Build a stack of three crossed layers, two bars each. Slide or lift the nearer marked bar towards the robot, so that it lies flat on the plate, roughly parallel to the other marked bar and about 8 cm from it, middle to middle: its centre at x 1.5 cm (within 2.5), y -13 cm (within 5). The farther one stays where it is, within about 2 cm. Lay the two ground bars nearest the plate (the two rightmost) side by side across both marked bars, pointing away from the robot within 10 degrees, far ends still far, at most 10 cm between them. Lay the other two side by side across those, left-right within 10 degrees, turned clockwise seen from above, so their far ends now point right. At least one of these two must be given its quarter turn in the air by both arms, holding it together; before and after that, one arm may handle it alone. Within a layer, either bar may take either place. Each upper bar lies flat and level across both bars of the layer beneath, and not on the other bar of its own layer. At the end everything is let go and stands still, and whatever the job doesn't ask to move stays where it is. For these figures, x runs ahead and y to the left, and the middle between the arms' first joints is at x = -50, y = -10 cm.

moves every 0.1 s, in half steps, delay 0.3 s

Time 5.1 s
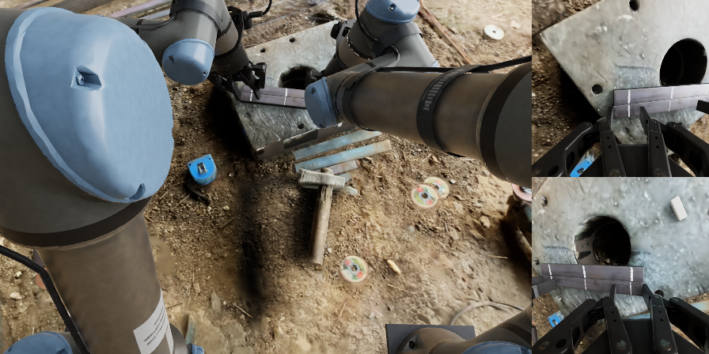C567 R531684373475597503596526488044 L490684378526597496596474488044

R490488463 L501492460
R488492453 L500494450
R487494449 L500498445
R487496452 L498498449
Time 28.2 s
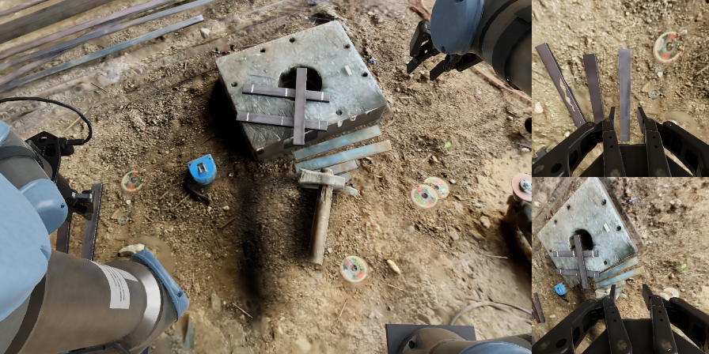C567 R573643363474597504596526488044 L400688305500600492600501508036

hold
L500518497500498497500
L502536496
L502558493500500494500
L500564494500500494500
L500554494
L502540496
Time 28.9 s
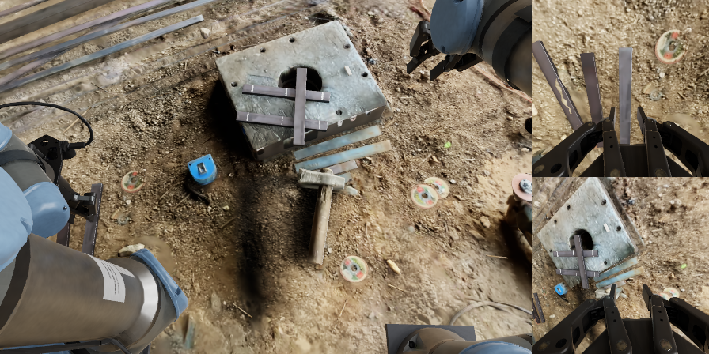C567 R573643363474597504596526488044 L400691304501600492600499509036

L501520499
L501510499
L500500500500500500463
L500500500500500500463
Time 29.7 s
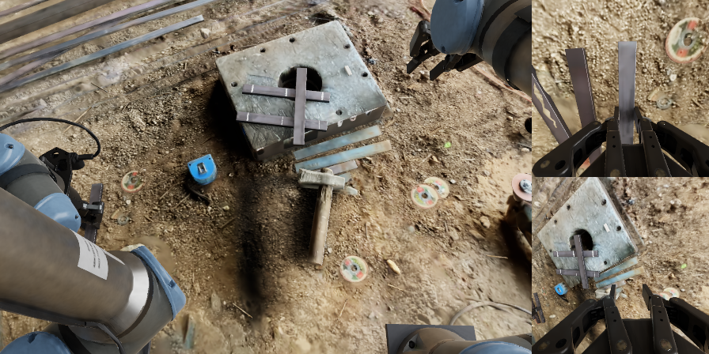C567 R573643363474597504596526488044 L400702303504600492600497509024

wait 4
L500486500
L500470500
L501434501
L501410501501502501490
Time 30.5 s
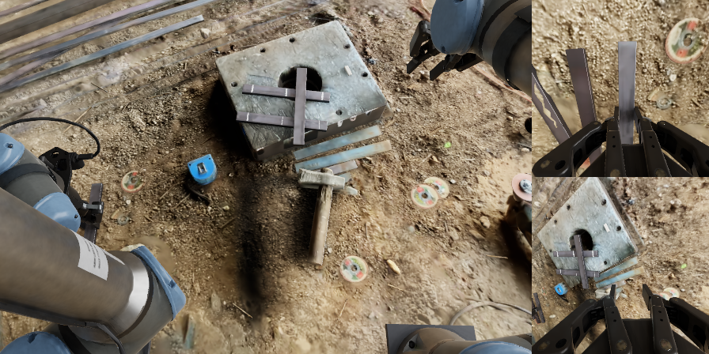C567 R573643363474597504596526488044 L400702303504600492600497509025

L522384518504506502490
L540378531504508502490
L579402557504506502490
L602430572501504501490
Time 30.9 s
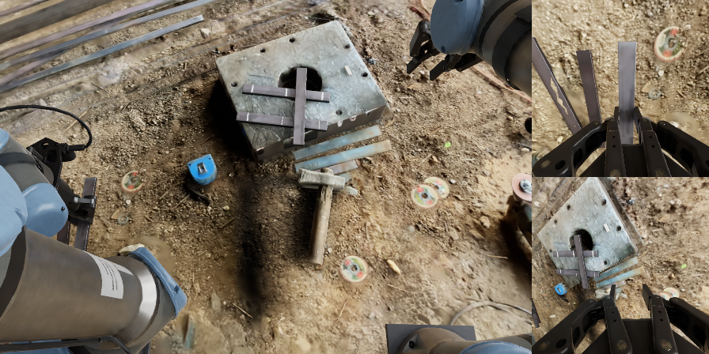C567 R573643363474597504596526488044 L401690304504600492600497508025

L625468585501506501490
L625482588503506500490
L629494587504506502490
L628492588
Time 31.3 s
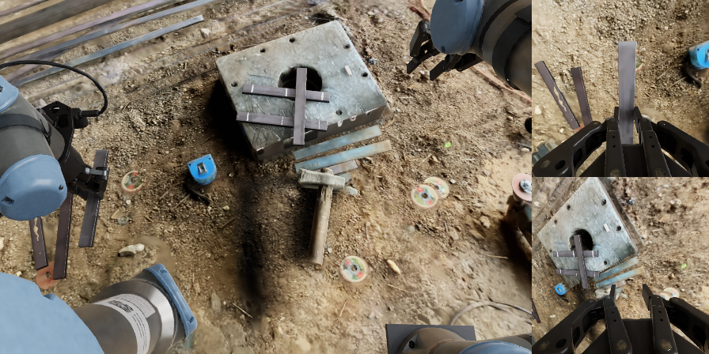C567 R573643363474597504596526488044 L415673314503600494600498504025

L628492588501504501490
L628492591503504500490
L629492589503506500490
L629492589504506502490
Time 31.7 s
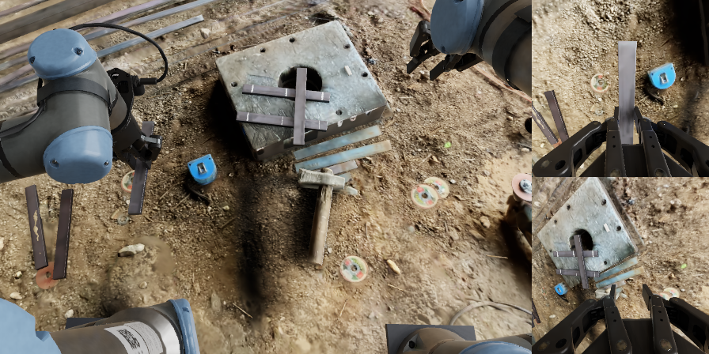C567 R573643363474597504596526488044 L438671330502600496600498501025

L628494588501506501490
L628494588501504501490
L627494587501504501490
L628492588504504502490
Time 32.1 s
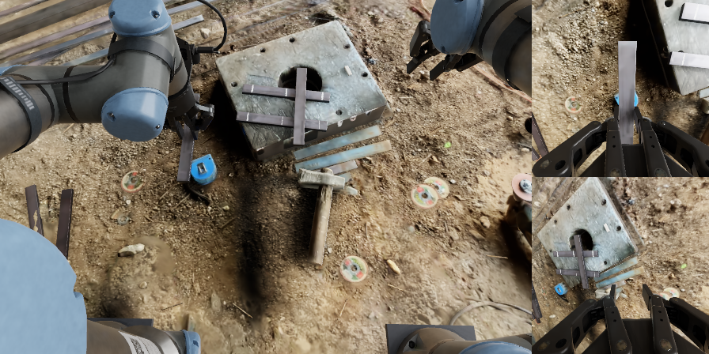C567 R573643363474597504596526488044 L459670344501600498600499498025

L622498582504506502490
L618504581501506501490
L588536560
L563560543
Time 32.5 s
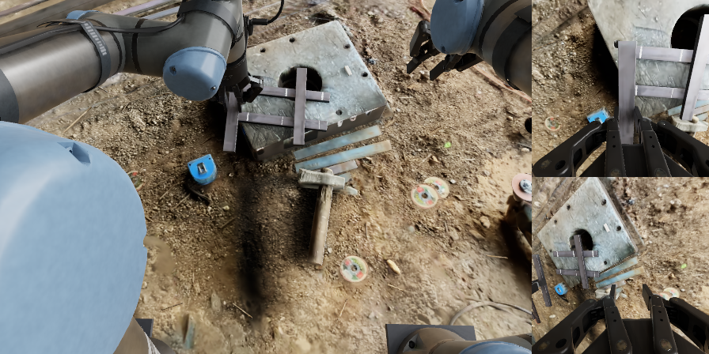C567 R573643363474597504596526488044 L485668362500600500600500494025

L526566516
L512550510
L500526503
L500514500
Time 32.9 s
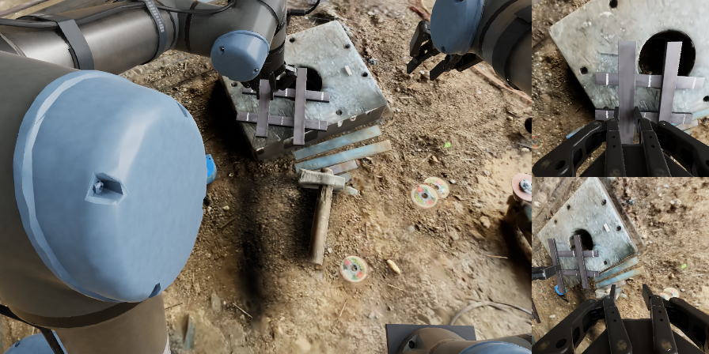C567 R573643363474597504596526488044 L500675372500600499600500492025

hold
hold
L500506500
L500512500
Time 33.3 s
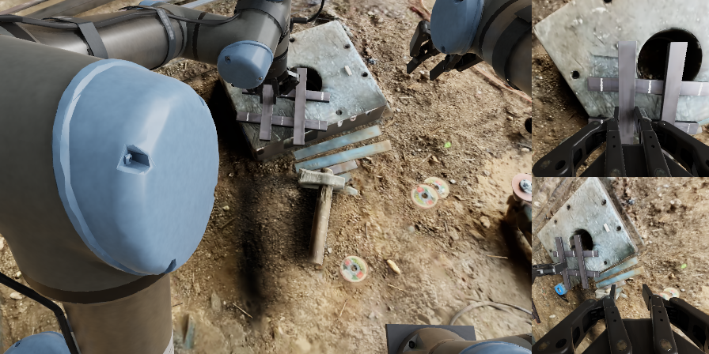C567 R573643363474597504596526488044 L501680373500600500600500492025

L500516500
L500516500
L500512500
L499508499
L499502499503500500514
L499500499501500501512
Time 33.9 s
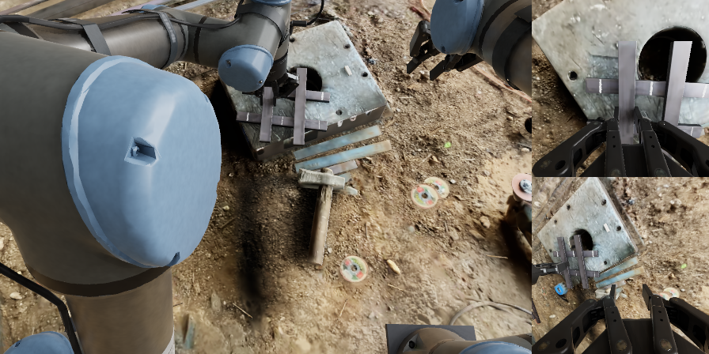C567 R573643363474597504596526488044 L501682373500600500600500492025

L500498500500500500512
L500498500500500500508
hold
hold
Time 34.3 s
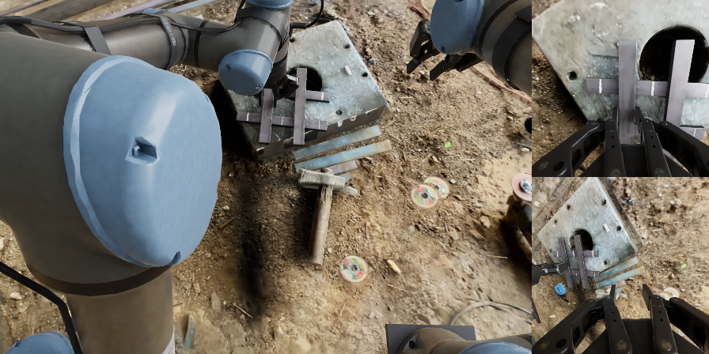C567 R573643363474597504596526488044 L501683373499600500600501492033

hold
hold
L501484501
L501468501
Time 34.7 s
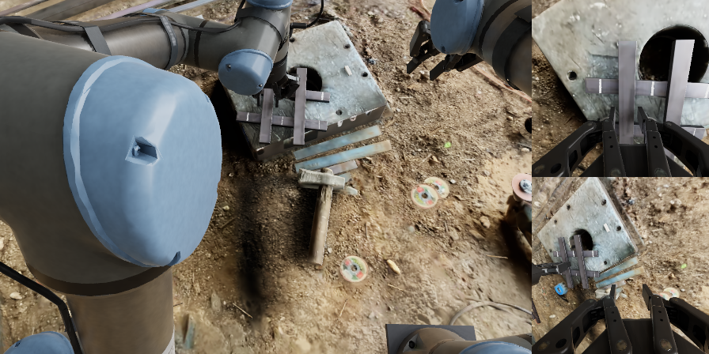C567 R573643363474597504596526488044 L501683373500600501600500492037

L489442494499498499500
L478426485497496500500
L440444463497494500500
L411476444499494501500
L379504425499494499500
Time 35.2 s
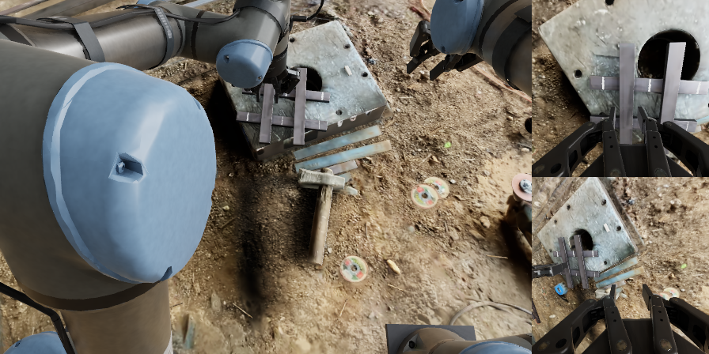C567 R573643363474597504596526488044 L500676372500600500600500493037

L370508419499492499500
L363514415497492500500
L363514415497492500500
L362514416497494500500
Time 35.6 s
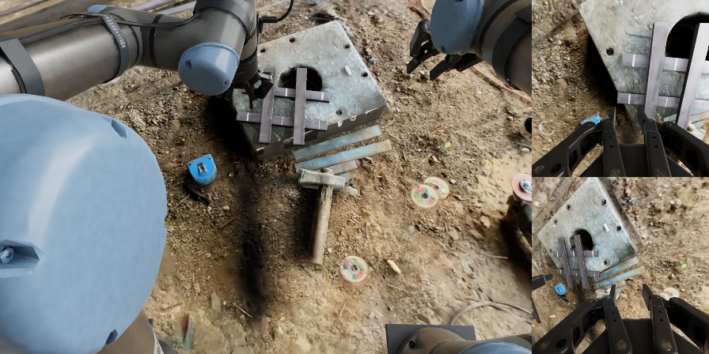C567 R573643363474597504596526488044 L484671362500600499600500497037

L363514415497492500500
L365512416497492500500
L363512415497492500500
L362512416497492500500
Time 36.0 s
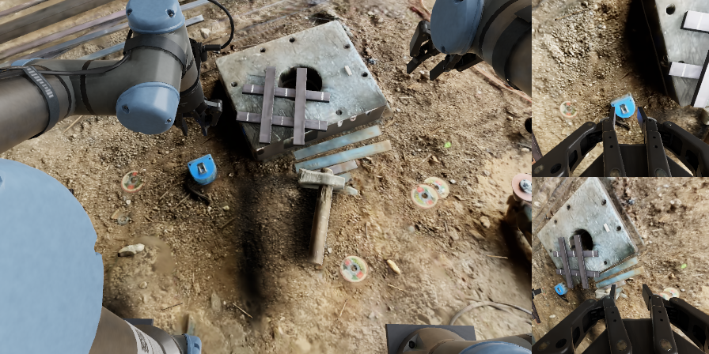C567 R573643363474597504596526488044 L458674346500600497600500502037

L363514415497492500500
L363514415497492500500
L363514415499494499500
L363514415499492501500
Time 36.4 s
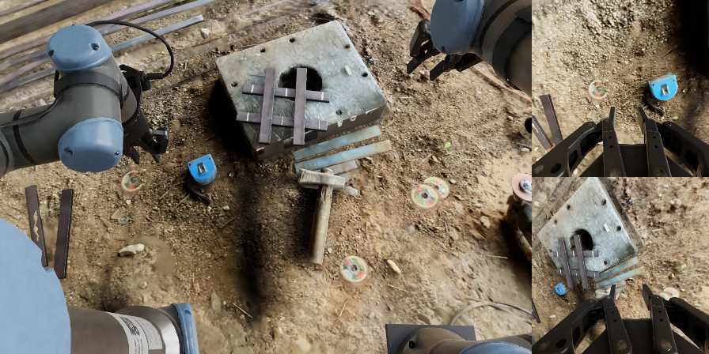C567 R573643363474597504596526488044 L434676331500600495600500507037

L363514415499492501500
L368520416497492500500
L370526419497494500500
L402556438
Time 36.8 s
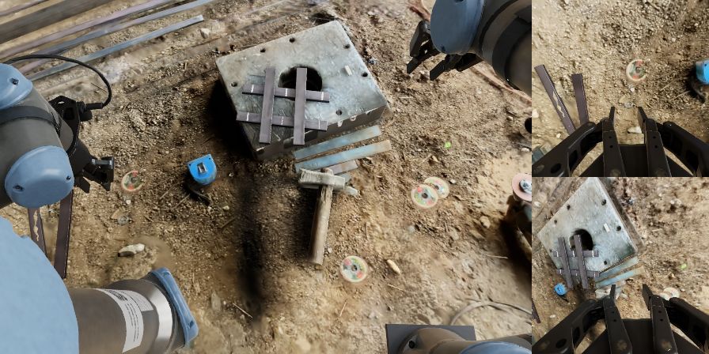C567 R573643363474597504596526488044 L412678317501600494599500511037

L430580456499496501500
L471578478
L488558490
L501528499
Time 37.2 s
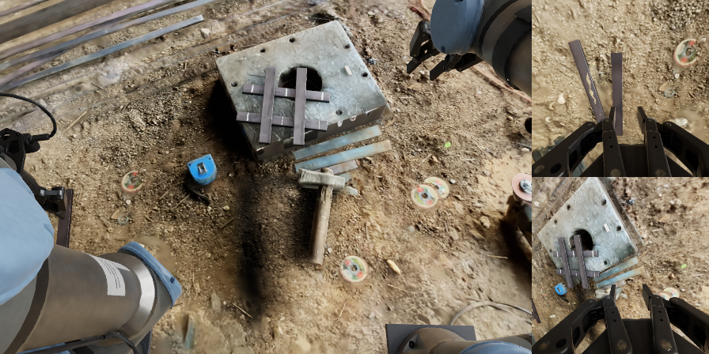C567 R573643363474597504596526488044 L387685303500600492599501515037

L501514499
hold
hold
hold
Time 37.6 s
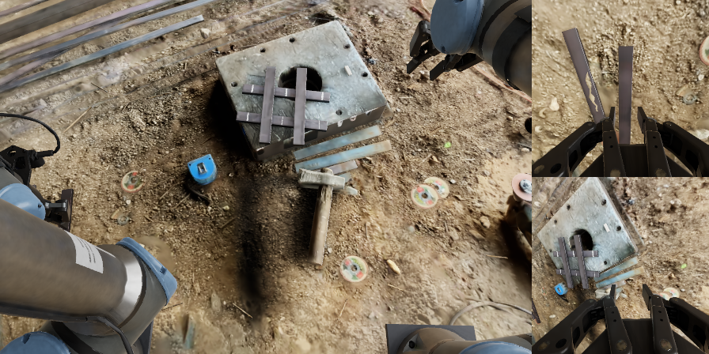C567 R573643363474597504596526488044 L385695301500600492599501516037

hold
L499510499502500496500
L499522499503500494500
L500532497502500493500
L503534497
L501528499
L501524499
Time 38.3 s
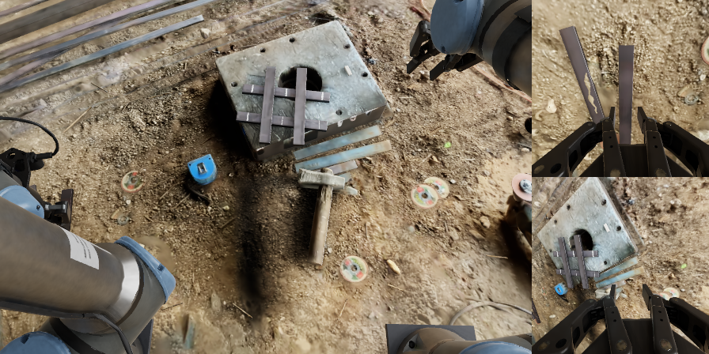C567 R573643363474597504596526488044 L384696300502600493599499516037

L501514499
L500508497
L500502500501500499463
L500500500501500499463
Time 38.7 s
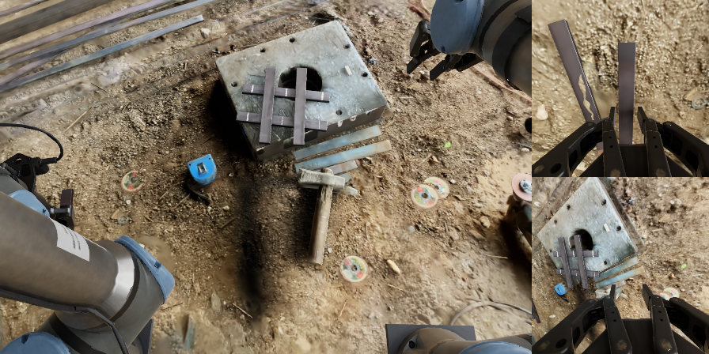C567 R573643363474597504596526488044 L385702300504600493599498516037

L500500500501500499463
L500500500500500500475
L500500500500500500475
L500500500500500500475
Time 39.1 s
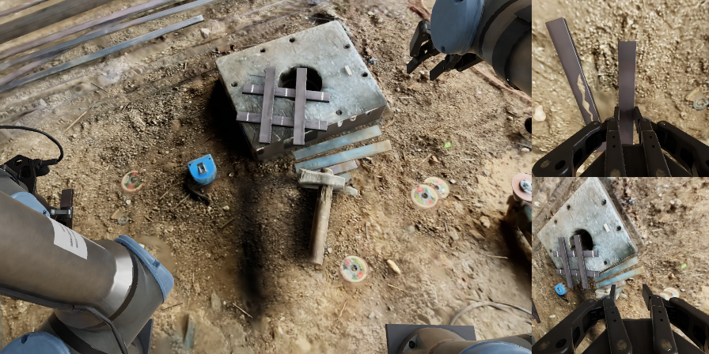C567 R573643363474597504596526488044 L385702300504600493599497516025

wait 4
L500484500
L500466500
L500426503500514500490
L503398506503528500490
L528374523503546500490
L554374537503554500490
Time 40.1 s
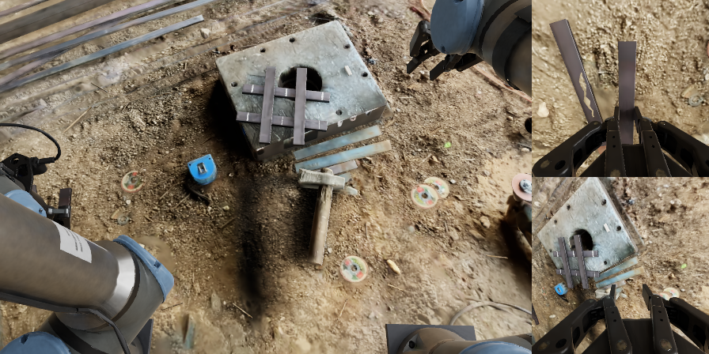C567 R573643363474597504596526488044 L385698300505600493599496516025

L593406563503560500490
L617440576503558500490
L638476590504554499490
L639486591504550499490
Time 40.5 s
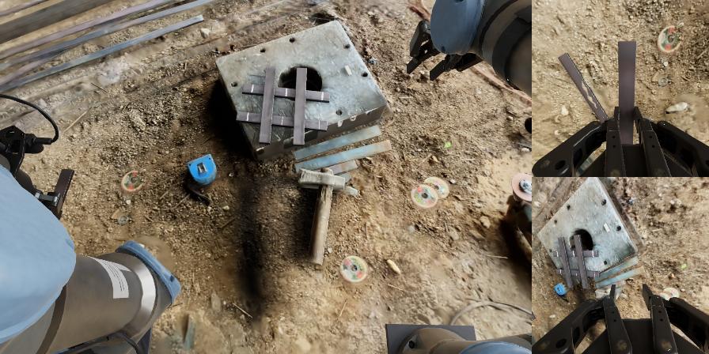C567 R573643363474597504596526488044 L391678304503600493599496488025

L638494590503550500490
L638492593503550500490
L638492593503550500490
L639492591501548499490
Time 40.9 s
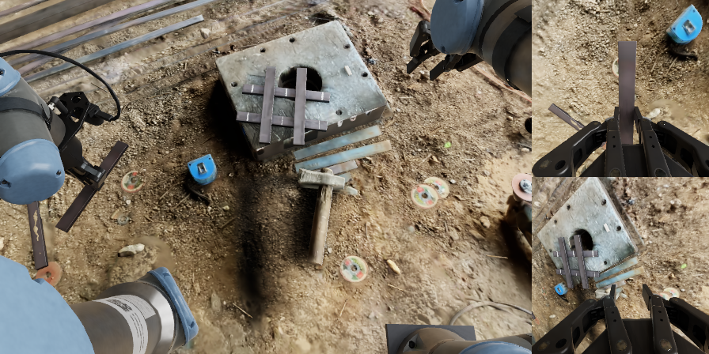C567 R573643363474597504596526488044 L415672320502600495589496455025

L641494593501548499490
L641494590501548499490
L639494591504550499490
L641492590503550500490
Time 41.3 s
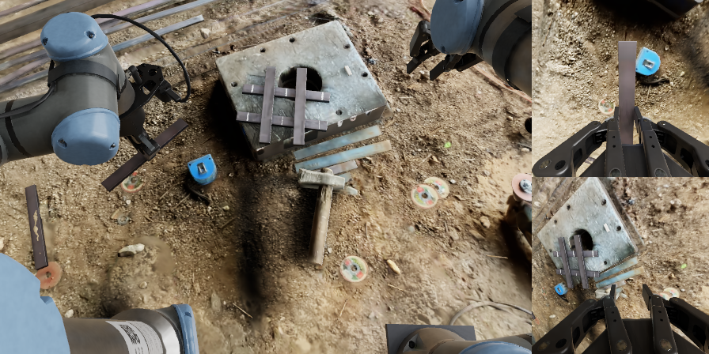C567 R573643363474597504596526488044 L440671336501600496571497430025

L639494591503550500490
L641494590503548500490
L639494591501550499490
L641494590501550499490
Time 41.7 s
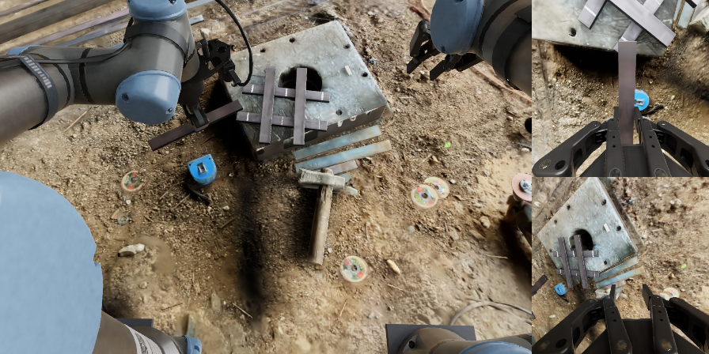C567 R573643363474597504596526488044 L463670351500600498549498413025

L638494590501550499490
L637496585503548500490
L610520569503538500490
L585544554503530500490
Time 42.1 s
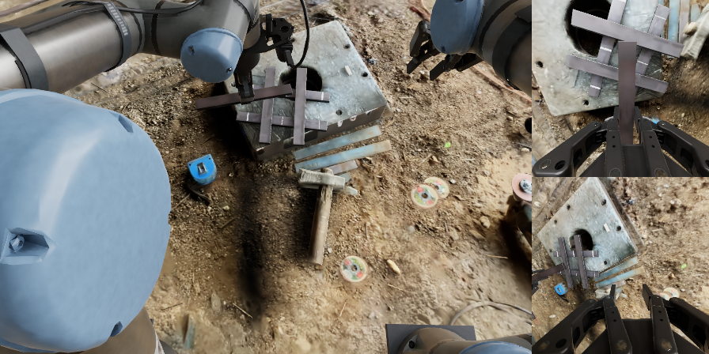C567 R573643363474597504596526488044 L491668369500600499516499401025

L542558526500514500490
L522548515500508500490
L504528502
L501514501
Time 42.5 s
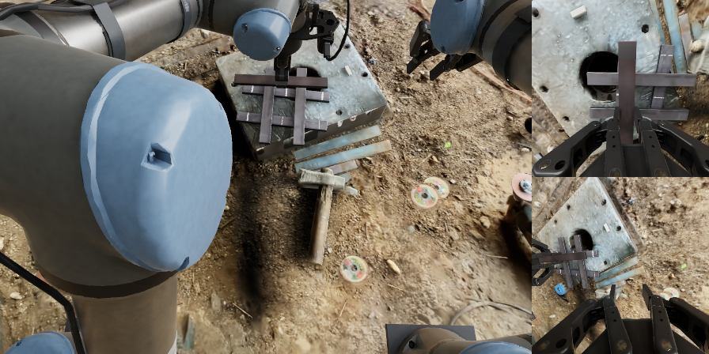C567 R573643363474597504596526488044 L509671380500600500495500400025

hold
hold
L500506500
L500512500
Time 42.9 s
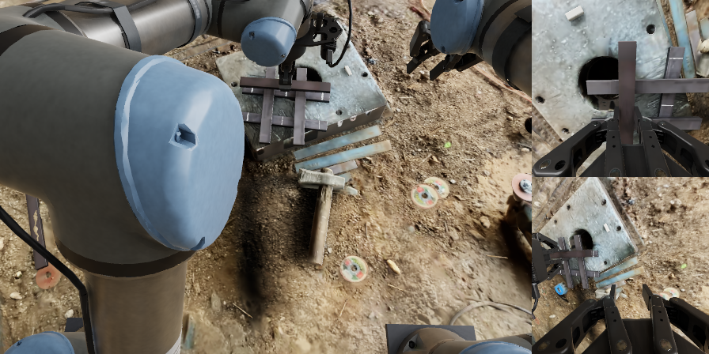C567 R573643363474597504596526488044 L511677382500600500492500400025

L500516500
L500518500
L500512500
L500508500
L500502500500500500514
L500502500500500500512
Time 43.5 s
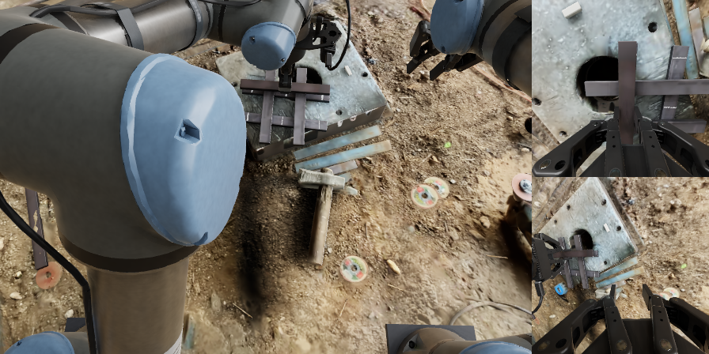C567 R573643363474597504596526488044 L511680382500600500492500400025

L500500500500500500512
L500500500500500500508
hold
hold
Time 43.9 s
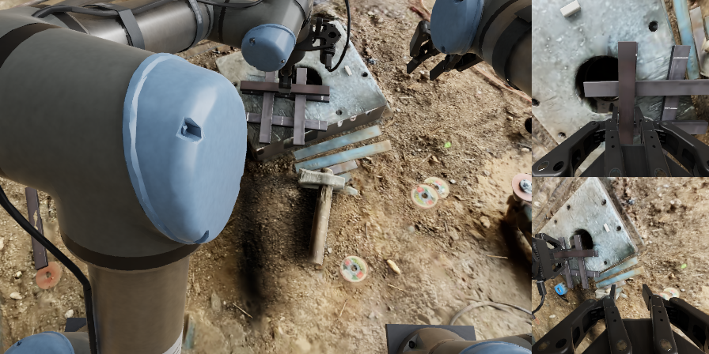C567 R573643363474597504596526488044 L511680382500600500492500400033

L500484500
L500470500
L489440494500484500500
L478424488500468500500
L439440467500454500500
L409472448499452501500
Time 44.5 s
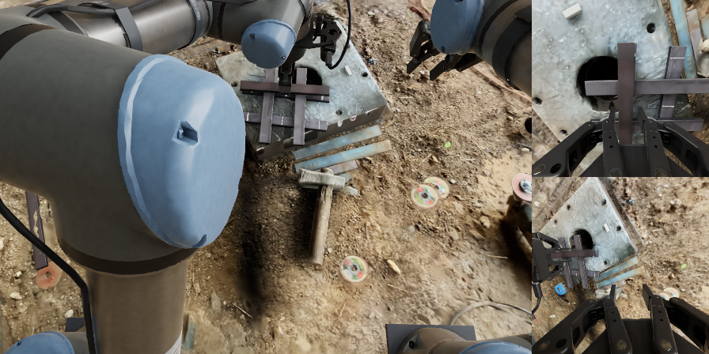C567 R573643363474597504596526488044 L511678382500600500492500400037

L376500430499450501500
L366504426499448501500
L358508423499446501500
L359508422499444501500
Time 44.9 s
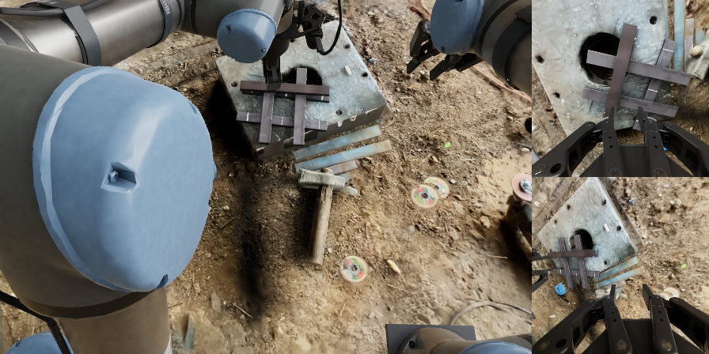C567 R573643363474597504596526488044 L502669377500600499515499401037

L358508423499444501500
L359508422499444501500
L360508423499446501500
L359510422499446501500
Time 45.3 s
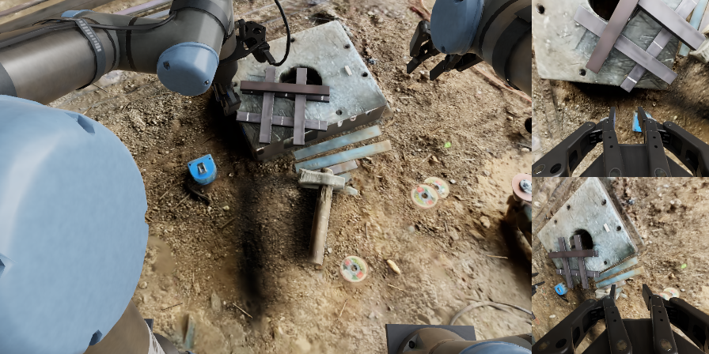C567 R573643363474597504596526488044 L477671363500600498547498412037

L358510423499446501500
L359510422497444503500
L359508422497444503500
L359508422499446501500
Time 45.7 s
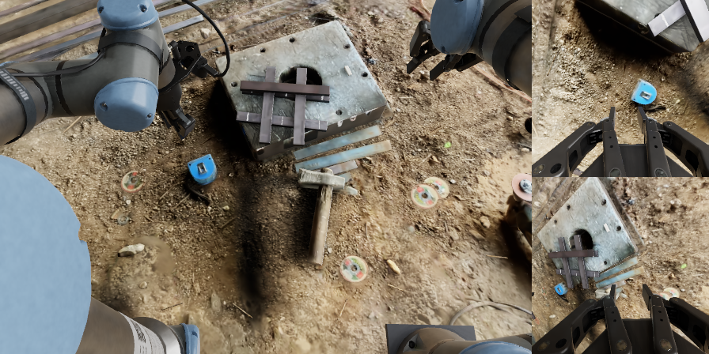C567 R573643363474597504596526488044 L449673347500600496577498436037

L358510423499446501500
L359510422499446501500
L359510422497444503500
L360510420499444501500
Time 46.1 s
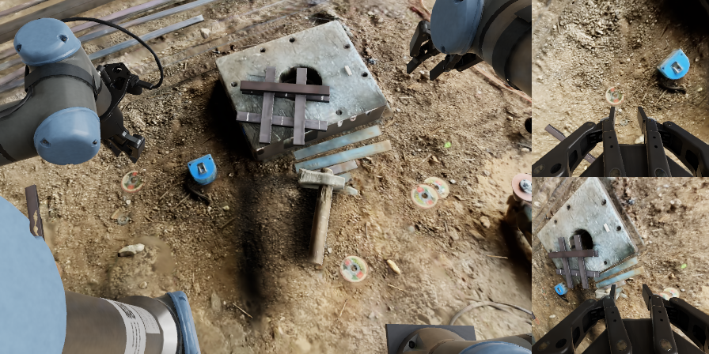C567 R573643363474597504596526488044 L423675332500600495594498467037

L359510422499444501500
L359510422499446501500
L366524426497444503500
L373538428497442503500
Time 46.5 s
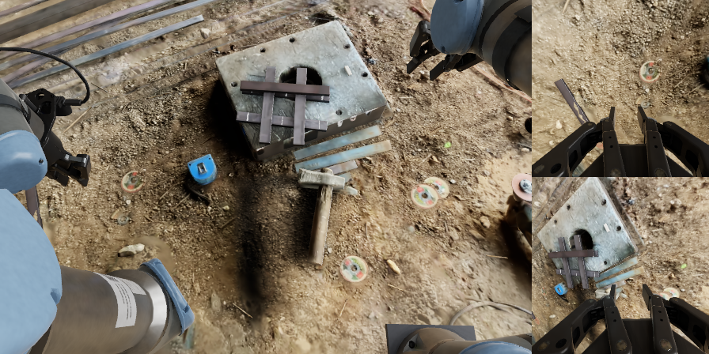C567 R573643363474597504596526488044 L397677318502600494600498501037

L411570447499460501500
L440590466500482500500
L478584485
L490560493
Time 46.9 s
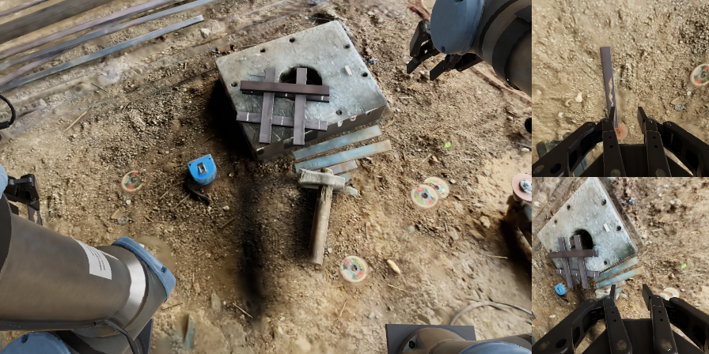C567 R573643363474597504596526488044 L373682305502600493594500535037

L501528499
L500512500
hold
hold
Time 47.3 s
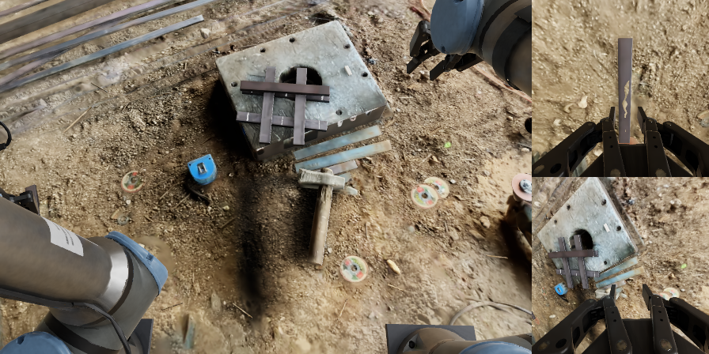C567 R573643363474597504596526488044 L368694302503600493592500539037

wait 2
L500510500
L499522499502500496500
L499532499
L500532497503500494500
L499528499
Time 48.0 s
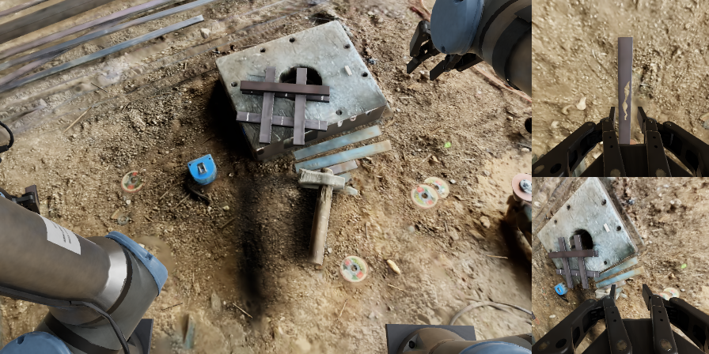C567 R573643363474597504596526488044 L368696302503600493592500539037

L502524496
L501516499
L501508499
L501502499500500500463
